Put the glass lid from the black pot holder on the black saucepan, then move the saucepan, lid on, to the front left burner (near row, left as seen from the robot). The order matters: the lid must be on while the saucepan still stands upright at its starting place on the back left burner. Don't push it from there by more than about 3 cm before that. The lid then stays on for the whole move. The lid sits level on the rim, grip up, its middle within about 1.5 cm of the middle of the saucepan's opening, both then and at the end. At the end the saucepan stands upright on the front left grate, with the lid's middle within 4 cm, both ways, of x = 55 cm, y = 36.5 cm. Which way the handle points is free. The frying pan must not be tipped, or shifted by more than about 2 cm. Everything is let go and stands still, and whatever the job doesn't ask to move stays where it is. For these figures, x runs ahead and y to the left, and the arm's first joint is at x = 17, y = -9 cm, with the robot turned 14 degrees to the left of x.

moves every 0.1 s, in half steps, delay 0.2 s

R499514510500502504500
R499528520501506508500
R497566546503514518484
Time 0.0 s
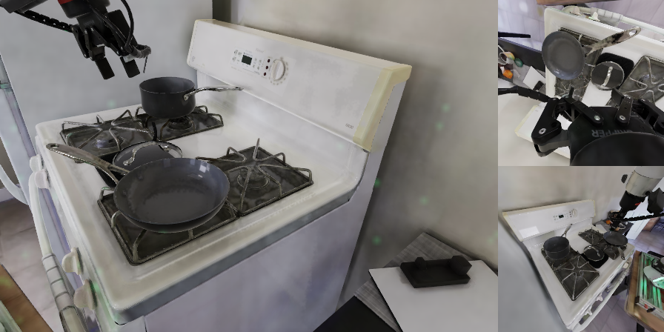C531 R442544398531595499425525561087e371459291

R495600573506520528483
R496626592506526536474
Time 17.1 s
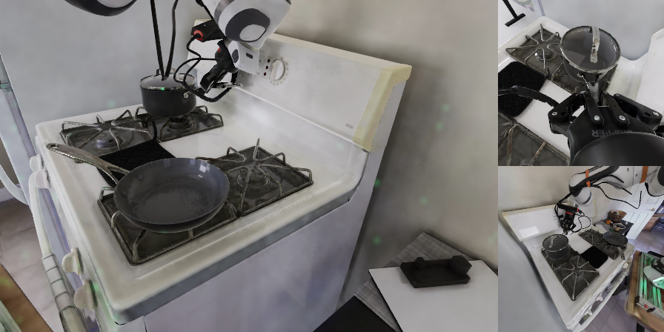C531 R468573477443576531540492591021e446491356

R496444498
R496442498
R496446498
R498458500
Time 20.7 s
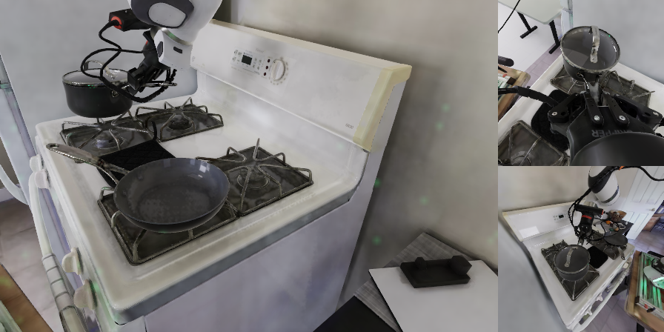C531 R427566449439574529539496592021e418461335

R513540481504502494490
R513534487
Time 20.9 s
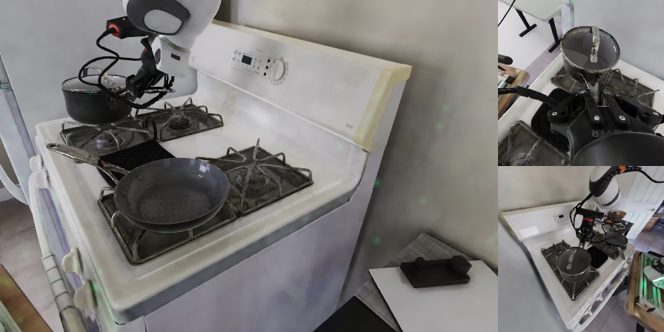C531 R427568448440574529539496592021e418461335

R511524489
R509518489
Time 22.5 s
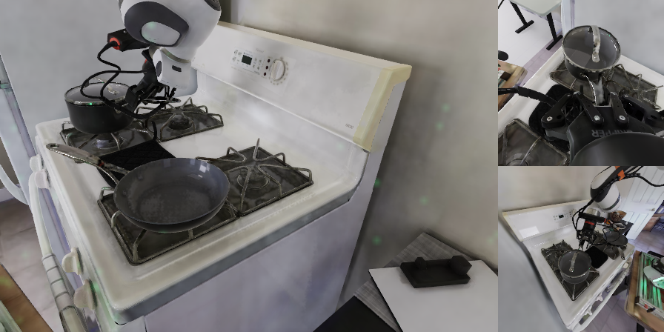C531 R429574445442575531540493592047e418461335

hold
hold
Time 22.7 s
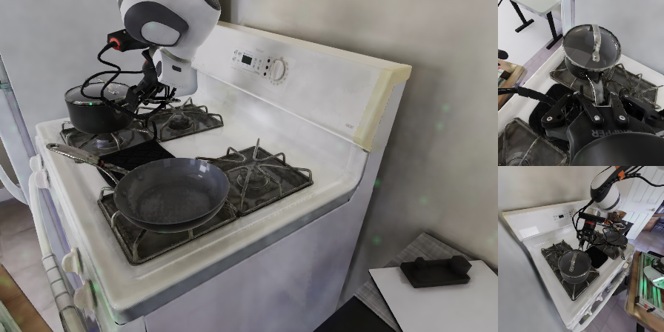C531 R429574445442576531540493592047e418461335

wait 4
R508486499
R516472495
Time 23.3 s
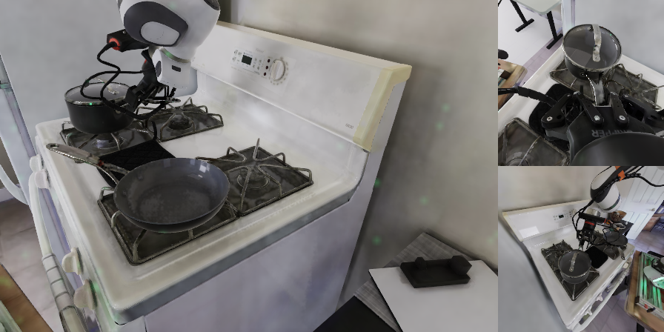C531 R429574445442576530539493592047e418461335

R537436483
R552402472
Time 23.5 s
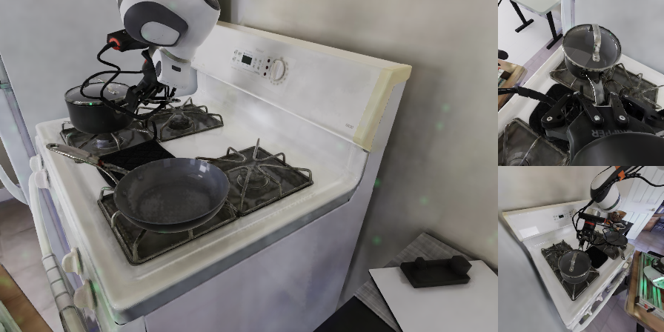C531 R429574445442576531540493591047e418461335

R558386468
R558384466
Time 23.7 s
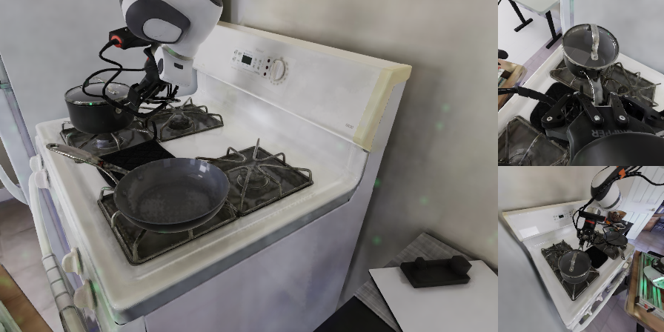C531 R432571444443576531540493591047e417460334

R540408471
R527434478
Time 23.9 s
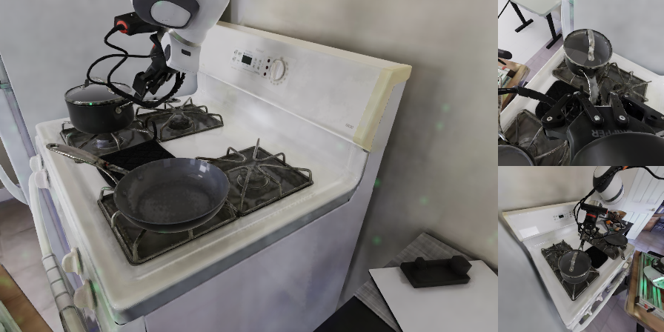C531 R437563442443576531541493591047e415459332

R511462485
R503478490500496504500
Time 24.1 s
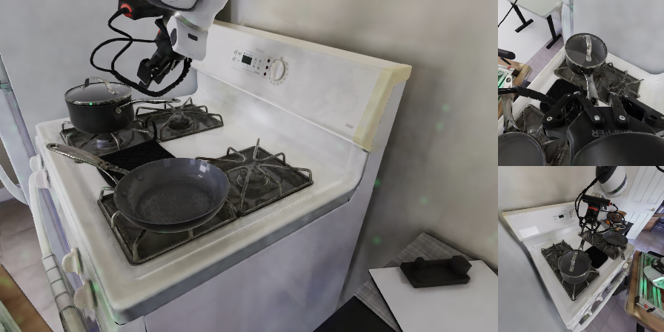C531 R440557441444576532541492591047e413458330

R499486492500496506500
R498488494500496506500
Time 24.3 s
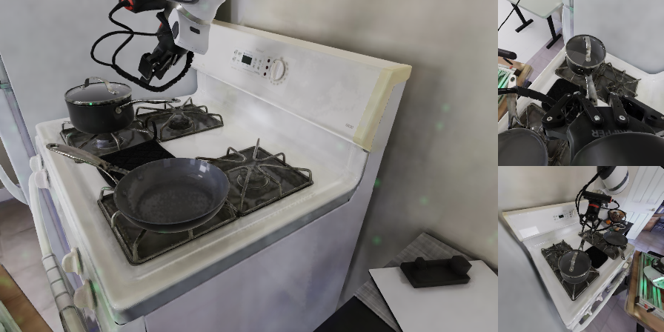C531 R441555440444577532541492591047e412458330

R500488494500496506500
R500488494500496504500
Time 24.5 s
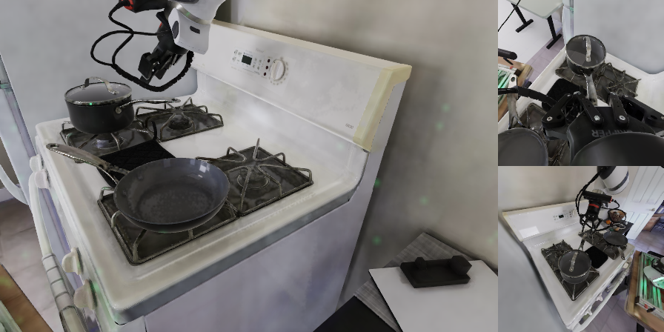C531 R441555440444577532541492591047e412458330

R502488496
R500492500
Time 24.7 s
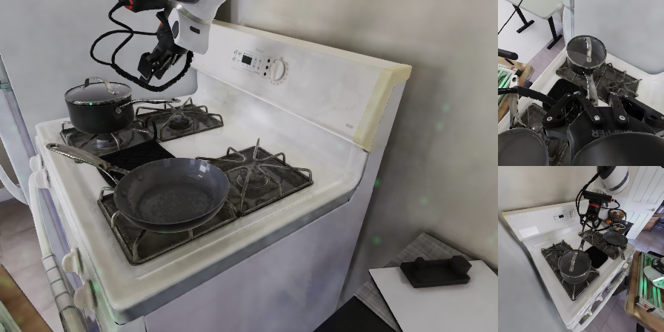C531 R441554439443576531541493591047e412458329

R498496502
hold
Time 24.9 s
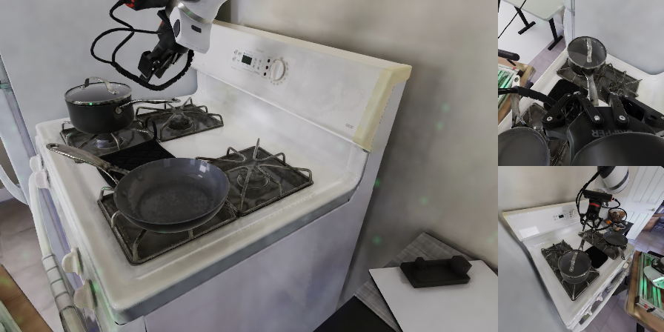C531 R441553439442576531540494591047e412458329

hold
hold
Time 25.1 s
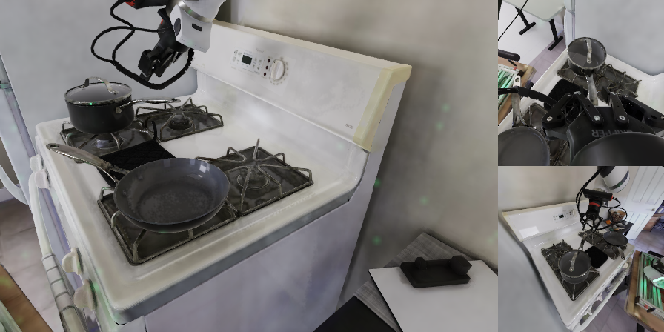C531 R441553439442576531540493591047e412458329

hold
hold
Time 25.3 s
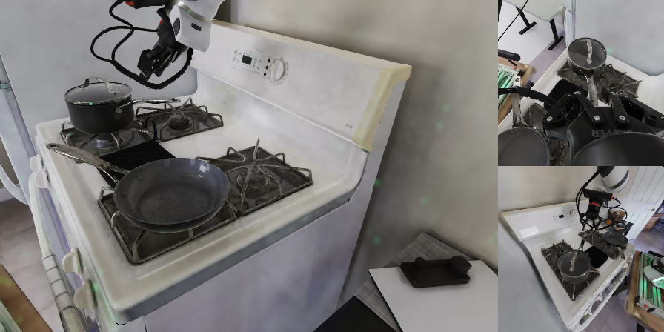C531 R441553439442576531540493592047e412458329

hold
hold
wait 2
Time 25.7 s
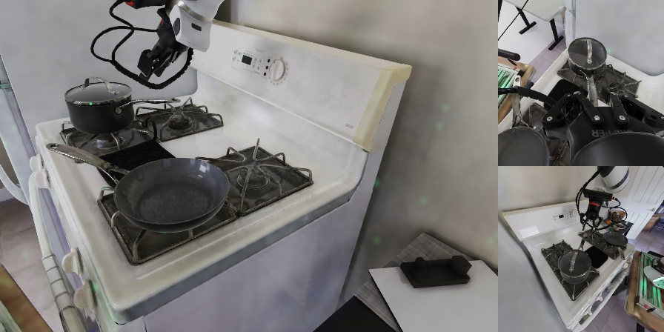C531 R441553439442576531540493592047e412458329

hold
hold
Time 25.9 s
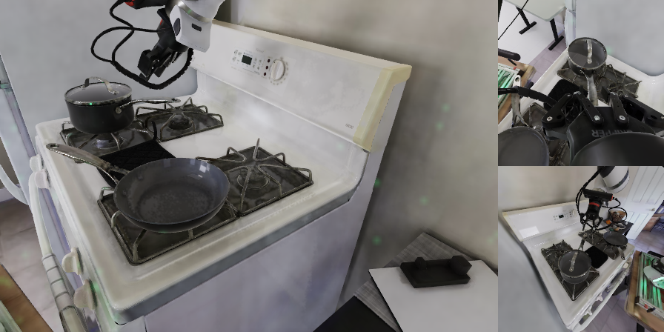C531 R441553439442576530539493592047e412458329

hold
hold
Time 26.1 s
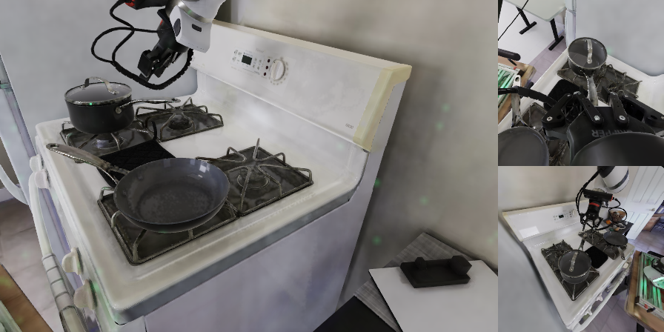C531 R441553439442576530539493592047e412458329

hold
hold
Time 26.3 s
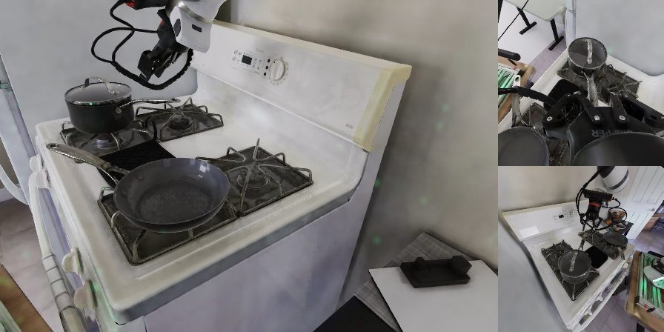C531 R441553439442575530539493592047e412458329

hold
hold
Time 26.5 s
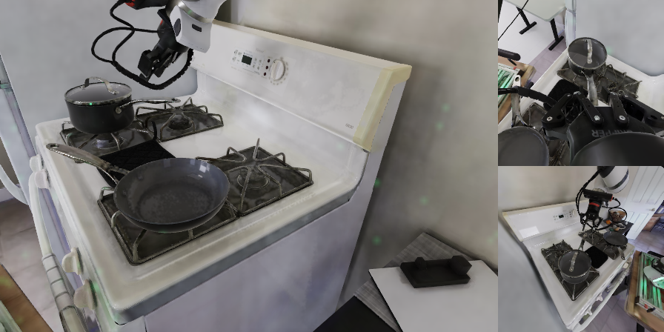C531 R441553439442576530539493592047e412458329

done
